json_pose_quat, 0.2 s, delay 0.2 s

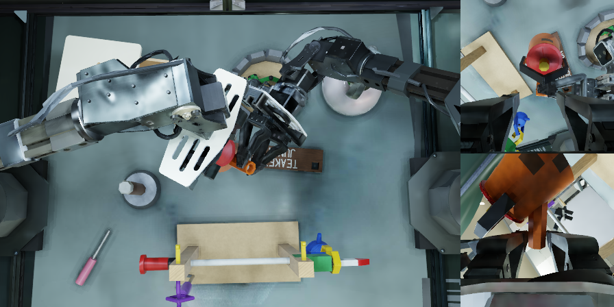R 61 -34 195, -82 57 -5, -35 -57 -74, 21. L 76 6 277, -11 -12 -99, 88 -48 -4, 41. Camera 2 -8 858, 12 0 -99, -1 -100 0
{"right": {"position": [0.061, -0.034, 0.195], "rotation": [0.457, -0.720, -0.083, 0.516], "gripper": 0.021}, "left": {"position": [0.076, 0.006, 0.277], "rotation": [0.022, 0.856, 0.511, -0.079], "gripper": 0.041}}

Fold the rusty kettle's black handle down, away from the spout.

{"right": {"rotation": [0.456, -0.720, -0.083, 0.517], "gripper": 0.000}, "left": {"position": [0.077, 0.001, 0.268], "rotation": [0.037, 0.863, 0.498, -0.076], "gripper": 0.042}}
